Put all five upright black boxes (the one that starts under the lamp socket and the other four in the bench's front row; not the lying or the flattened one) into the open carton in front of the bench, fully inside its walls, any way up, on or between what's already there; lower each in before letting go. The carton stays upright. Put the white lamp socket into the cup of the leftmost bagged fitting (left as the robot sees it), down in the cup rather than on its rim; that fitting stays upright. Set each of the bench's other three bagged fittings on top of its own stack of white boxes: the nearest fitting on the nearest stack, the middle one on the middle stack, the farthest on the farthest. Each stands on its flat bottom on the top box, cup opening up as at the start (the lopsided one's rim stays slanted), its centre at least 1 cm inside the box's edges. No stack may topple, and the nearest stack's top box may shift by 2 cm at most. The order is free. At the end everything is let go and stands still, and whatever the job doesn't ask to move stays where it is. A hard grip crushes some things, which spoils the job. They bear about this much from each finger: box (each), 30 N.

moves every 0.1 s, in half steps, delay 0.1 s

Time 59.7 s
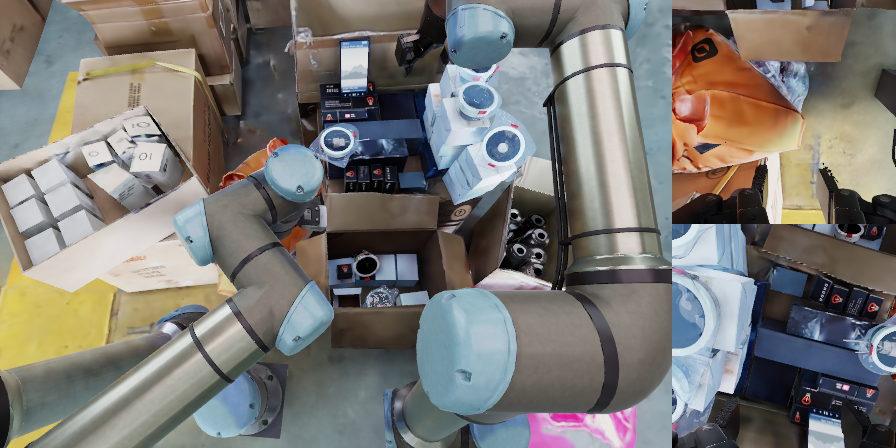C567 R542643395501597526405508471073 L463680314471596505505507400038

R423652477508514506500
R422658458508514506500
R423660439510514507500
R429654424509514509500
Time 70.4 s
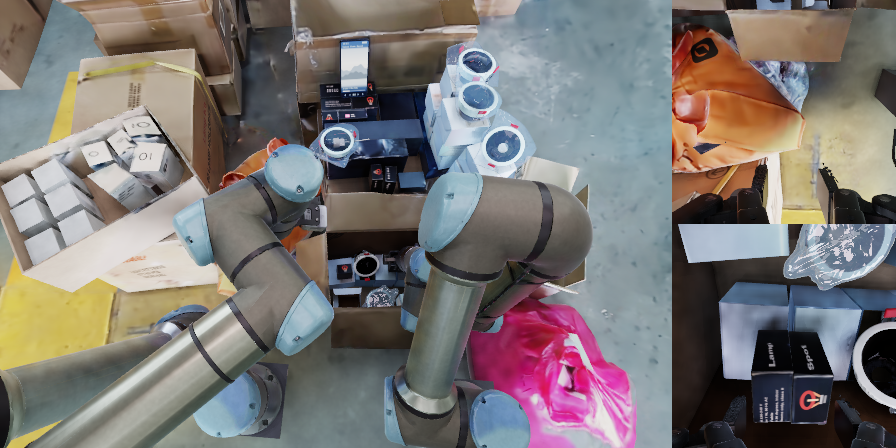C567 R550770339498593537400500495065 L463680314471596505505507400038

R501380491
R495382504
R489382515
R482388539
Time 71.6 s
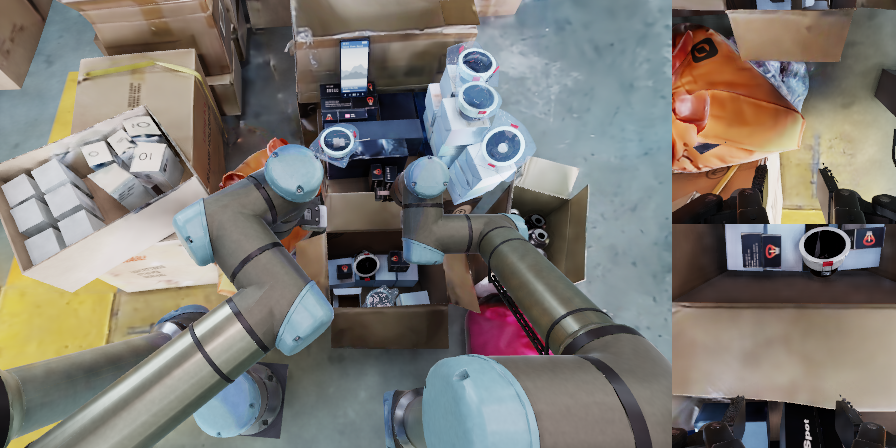C567 R539716363499594535400500497072 L463680314471596505505507400038

R465440579498502499506
R474452563
R477458555498502499500
R487478528
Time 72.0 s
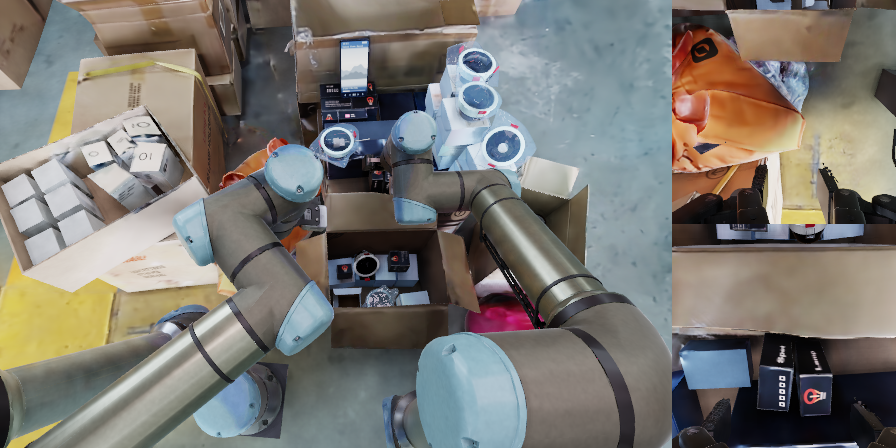C567 R533706377500594534400500499084 L463680314471596505505507400038

R493490513
hold
hold
R500526503
R499584512500498500500
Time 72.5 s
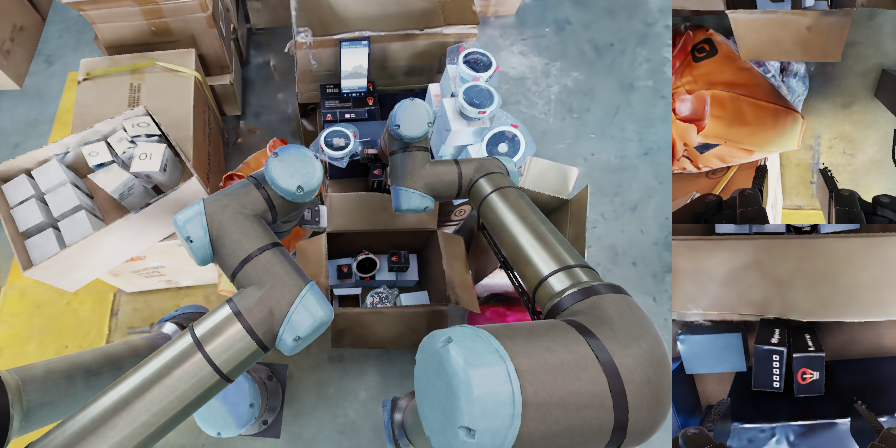C567 R532704379500594534400500500084 L463680314471596505505507400038

R499636514
R500628510500496500500
R500568503
R500520500
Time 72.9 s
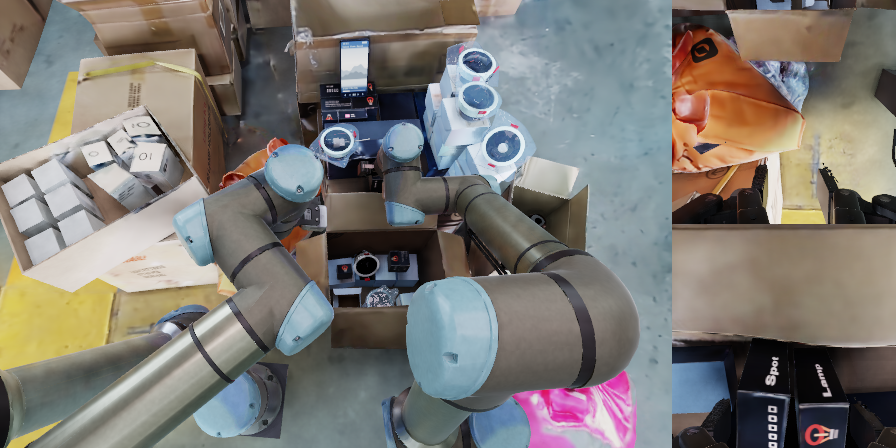C567 R532723381500594534400500498084 L463680314471596505505507400038

hold
hold
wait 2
R500500500502500501466
R500498500500500500466
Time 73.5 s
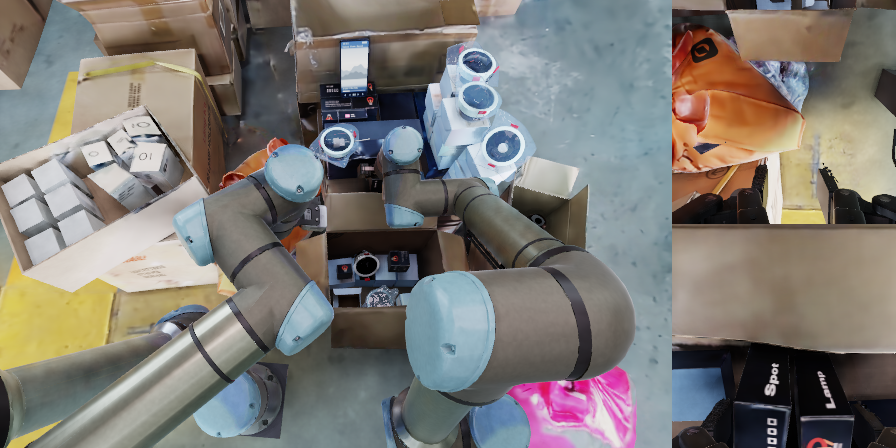C567 R532725381500594534400500498083 L463680314471596505505507400038

R502498501500500500467
R502496501500500500483
hold
hold
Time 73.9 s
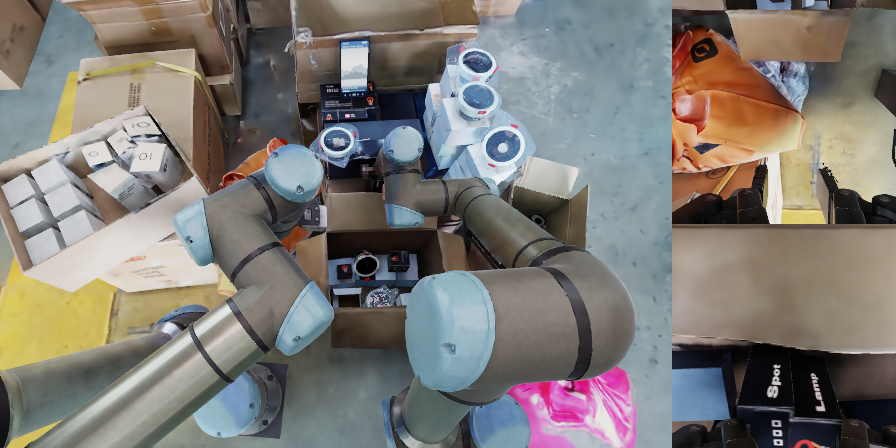C567 R532725381499594534400500498049 L463680314471596505505507400038

R500492500503500500500
R500486497504500501500
R501478496512500501500
R500474493516500502500
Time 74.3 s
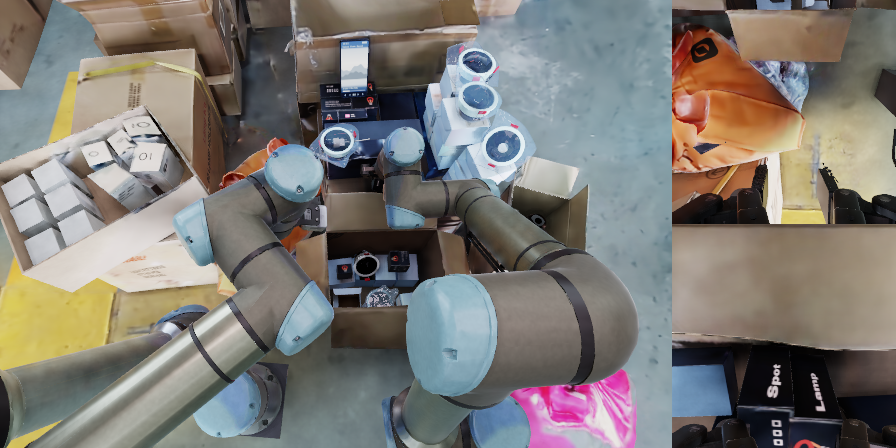C567 R532723381499593536400500498049 L463680314471596505505507400038

R500466493522500501500
R500460490522500501500
R501450486517500500500
R500446480514500501500
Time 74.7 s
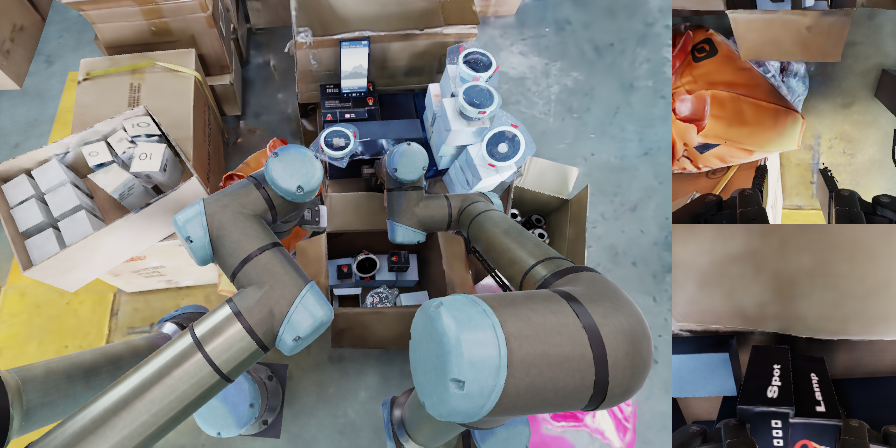C567 R532717380499588547400500498049 L463680314471596505505507400038

R500436466503500500500
R501434451491500499500
R511434441481500499500
R518440441480500500500
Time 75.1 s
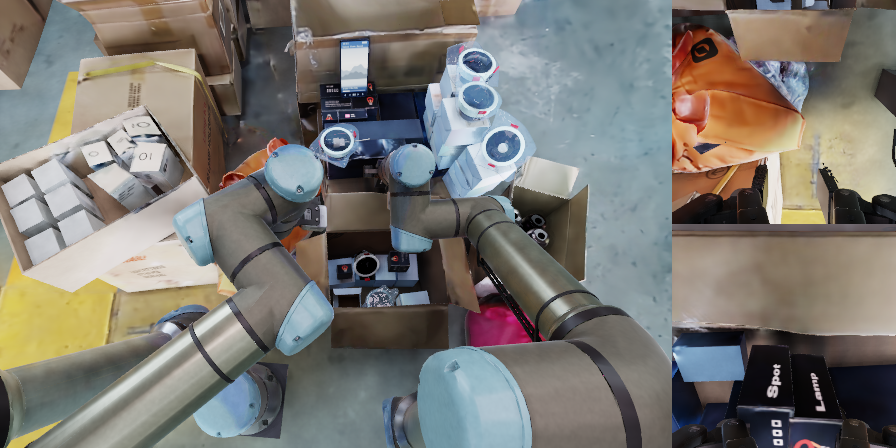C567 R533706373499588547400500498049 L463680314471596505505507400038

R525452449482500502500
R526460457483500500500
R518478476490500500500
R507490490
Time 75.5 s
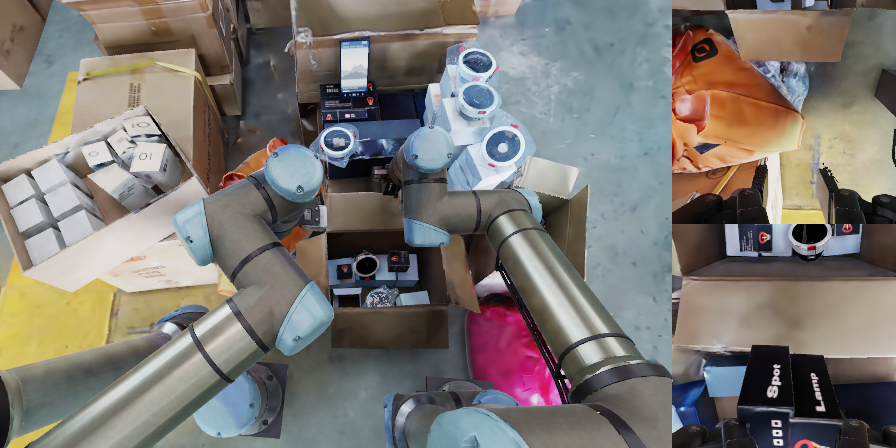C567 R537697363499593537400500498049 L463680314471596505505507400038

hold
hold
hold
R504514495
R512548484
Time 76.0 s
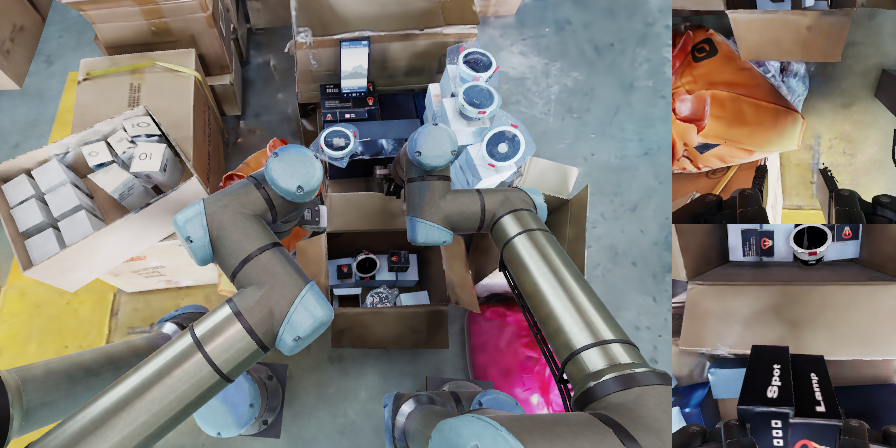C567 R537697363499593536400500498049 L463680314471596505505507400038

R522592466498500499500
R528628444497498498500
R531642423
R529640408498496499500
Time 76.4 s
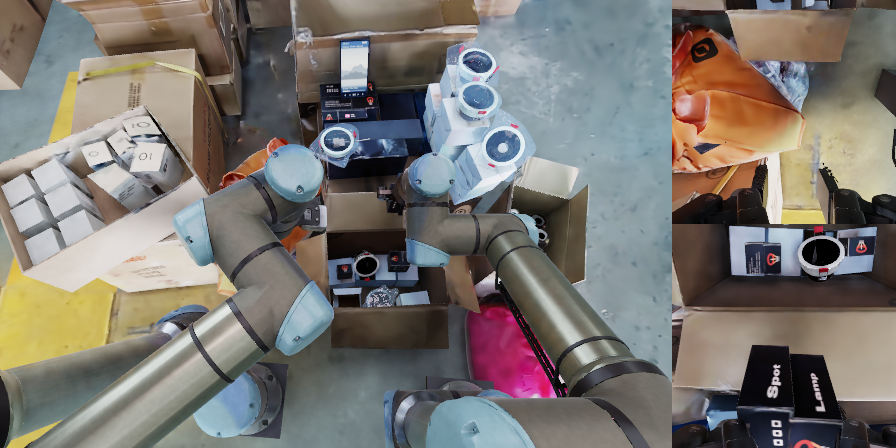C567 R541713356499594535400500497049 L463680314471596505505507400038

R526622405
R520594414497498500500
R512556442
R505524472
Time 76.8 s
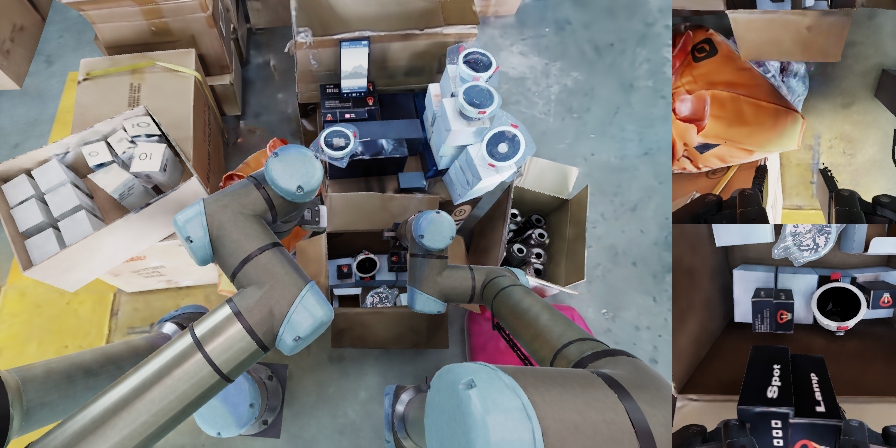C567 R545734340499594534400500496049 L463680314471596505505507400038

R500506493
hold
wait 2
R500510503
R506530509
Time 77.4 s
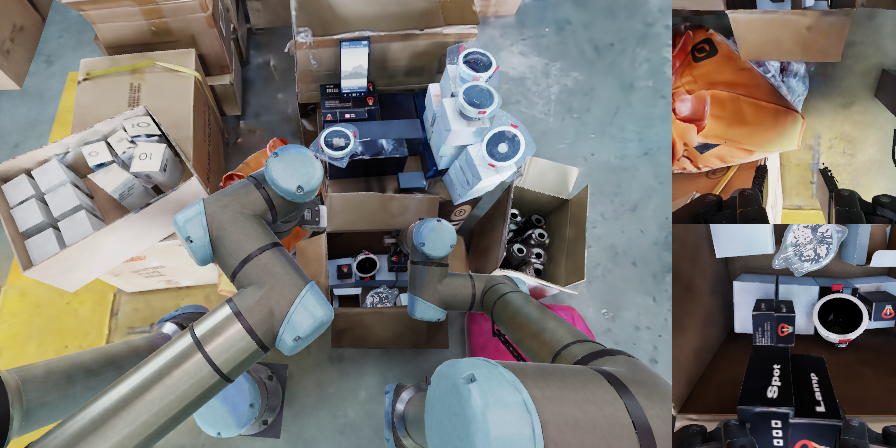C567 R546736338499594534400500496049 L463680314471596505505507400038

R511560515
R517586517500504500500
R518604513
R518608506500506500500
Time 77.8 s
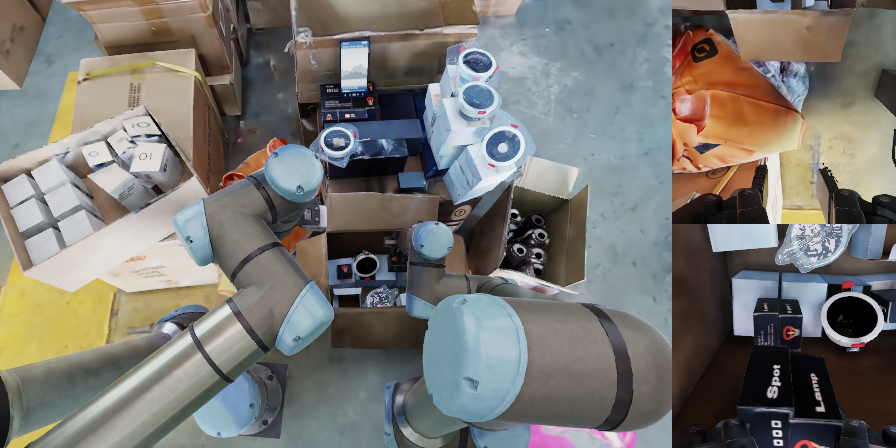C567 R548747340499594534400500497049 L463680314471596505505507400038

R518600498
R515580493
R510552493498502499500
R504524495
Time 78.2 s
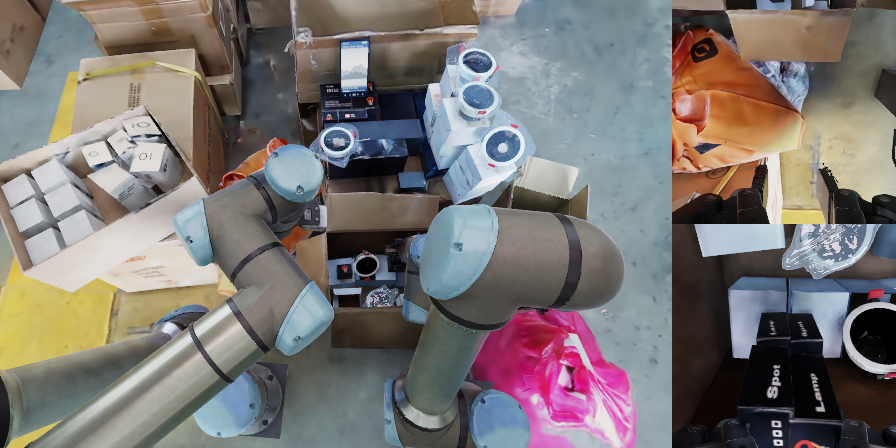C567 R551763340500594535400500499049 L463680314471596505505507400038

R501508498
hold
hold
hold
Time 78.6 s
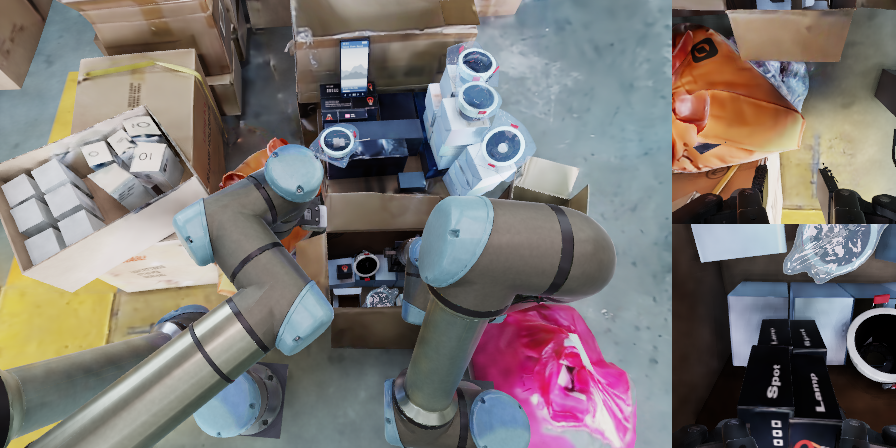C567 R551765340500594534400501499049 L463680314471596505505507400038

hold
R502500501500500500511
R502498501500500500511
R502498501500500500510
hold
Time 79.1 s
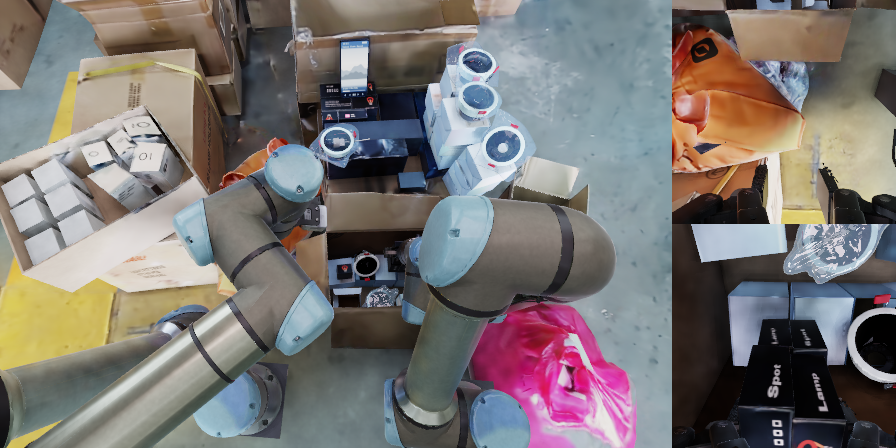C567 R551765340501594534400501499061 L463680314471596505505507400038

R499488502
R500476500
R500458500
R501448498
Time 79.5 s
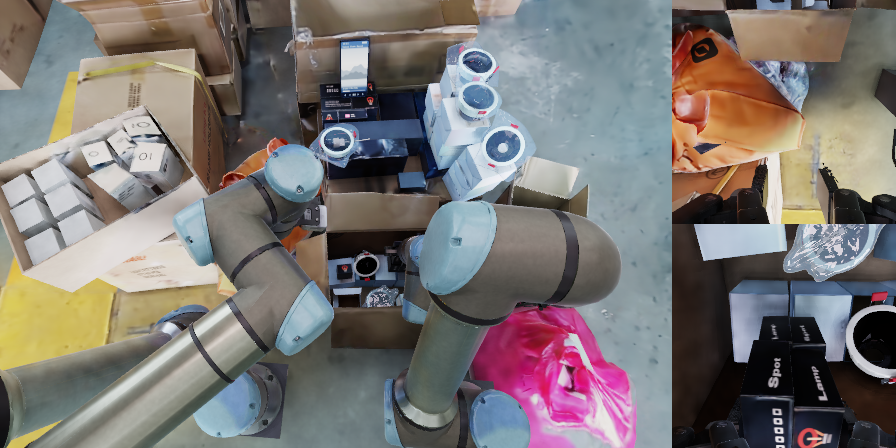C567 R551763340501594534400501499061 L463680314471596505505507400038

R500420497
R499400494
R500384493
R502384494
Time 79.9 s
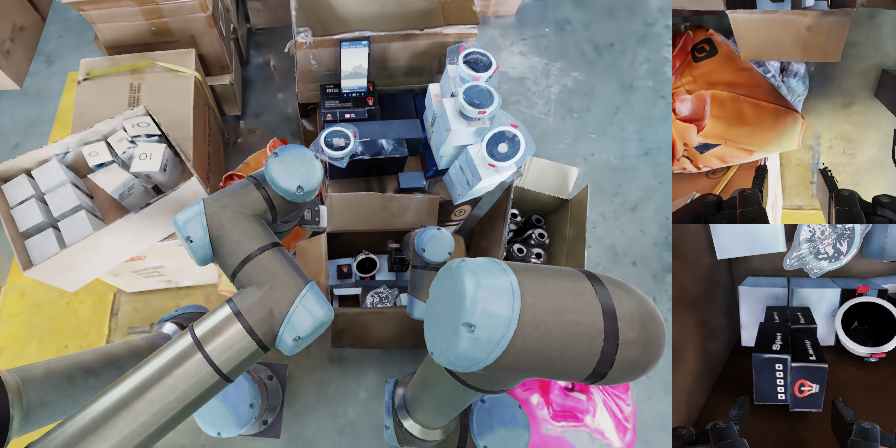C567 R551748339500594534400501499061 L463680314471596505505507400038

R502384494
R502384494
R502386494
R503384492
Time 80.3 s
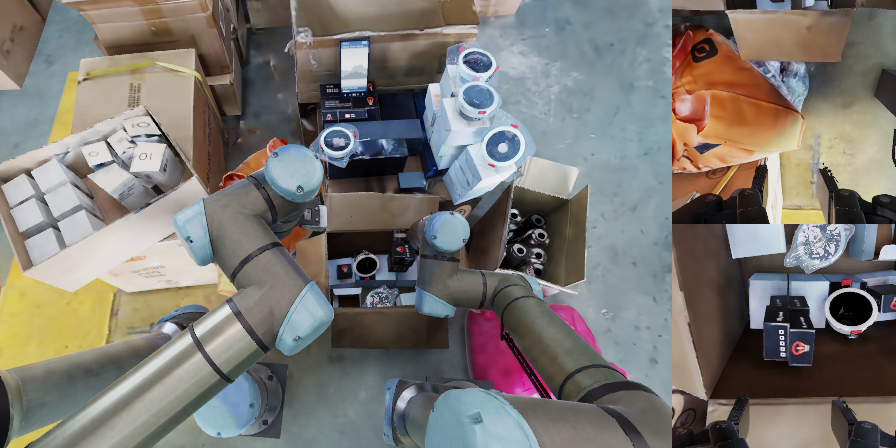C567 R551727338501594534400501499061 L463680314471596505505507400038

R509392491
R513400489
R524424490
R530440489
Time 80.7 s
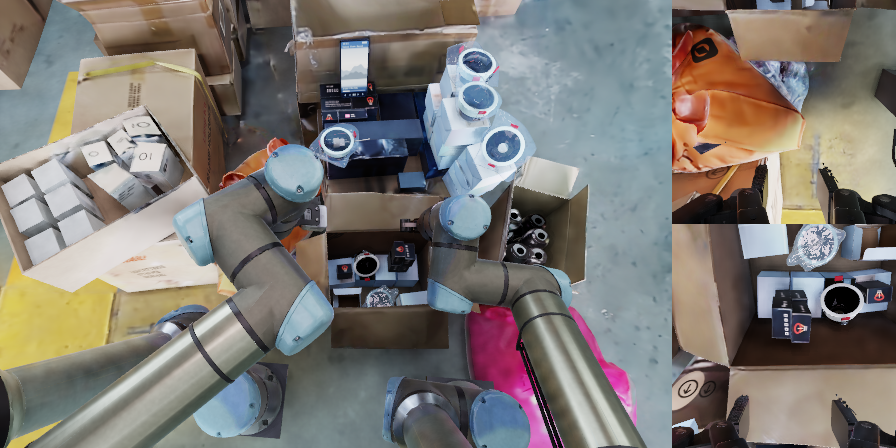C567 R553708337501594534400501499061 L463680314471596505505507400038

R523470492
R510486497
hold
hold
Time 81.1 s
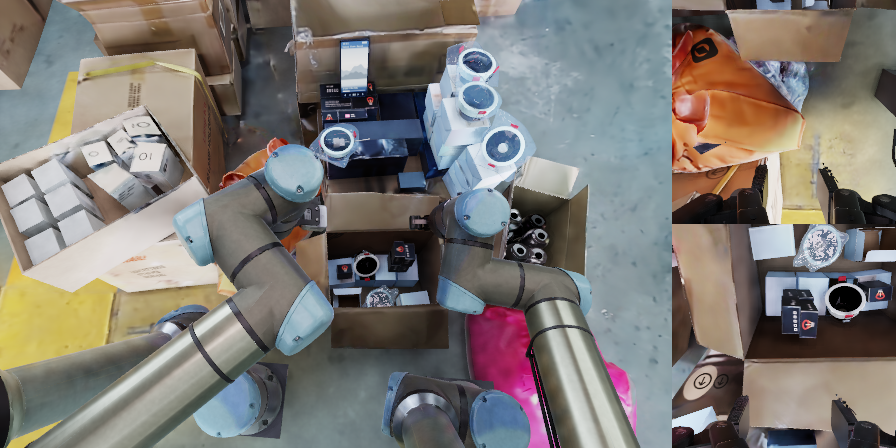C567 R556703335501594534400501499061 L463680314471596505505507400038

hold
hold
hold
hold
